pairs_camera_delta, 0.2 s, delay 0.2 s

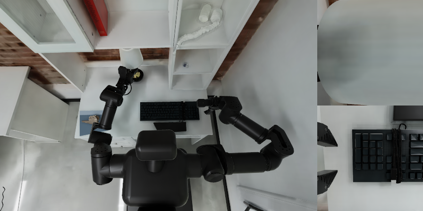R 338 17 1143, -6 21 98, -1 -98 21, 48. L -188 -296 1195, 19 -73 66, 98 19 -7, 26. Camera 1154, -1 -35 -94

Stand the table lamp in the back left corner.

R: position x=+0 y=+0 z=+0 grip=+2 | L: position x=-64 y=-6 z=-10 rotation rx=+1.3 ry=-1.1 rz=-4.7 grip=-26
